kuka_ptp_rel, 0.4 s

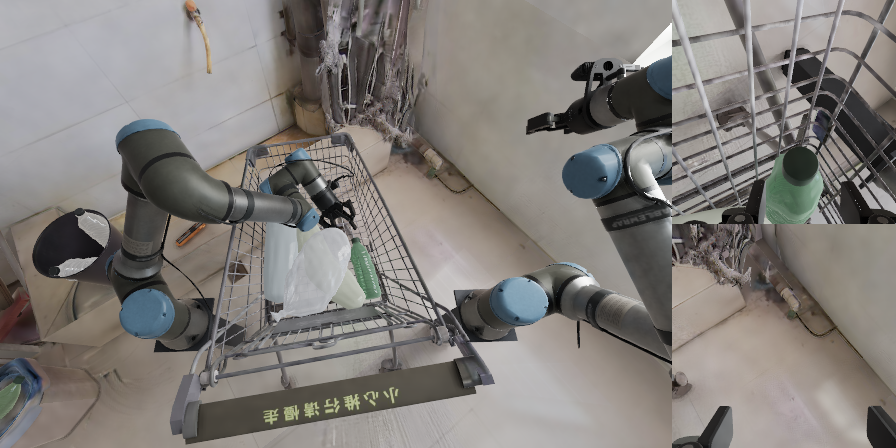R joints -74 -54 -112 -78 82 16, 372 -544 842, 49 -1 -87, -3 -100 0, 87. L joints 36 -52 107 -151 -142 -57, 296 -56 455, -58 -54 -61, 20 -82 53, 53. Camera -149 -21 1429, 44 0 -90, -3 -100 -2

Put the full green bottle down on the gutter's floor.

R: GRIP(87.4)
L: PTP_REL {A1 -1.08, A2 0.77, A3 0.16, A4 -2.22, A5 0.66, A6 -1.65}
L: GRIP(52.6)
